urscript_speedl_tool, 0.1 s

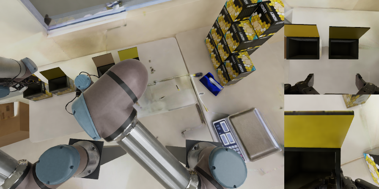R -337 1006 310, -7 100 7, 10 -6 99, 9. L -716 897 349, 7 100 6, 97 -8 24, 88. Camera 1192, -3 95 30, 100 3 0

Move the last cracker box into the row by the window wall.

speedl(in_tool([0.114, 0.107, 0.066, -0.01, -0.05, 0.81]), a=5) # right
rq_move(255) # right
speedl(in_tool([0.000, 0.000, 0.000, 0.00, 0.00, 0.00]), a=5) # left
rq_move(1) # left
